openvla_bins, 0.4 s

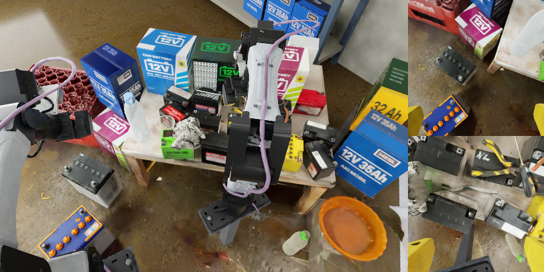R 118 -103 758, -6 35 93, 99 -12 10, 77. L -356 -19 667, -11 1 99, 98 -18 11, 94. Camera 850, 0 -57 -82

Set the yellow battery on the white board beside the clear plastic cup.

163 151 145 113 142 147 209 157 110 159 146 137 147 255
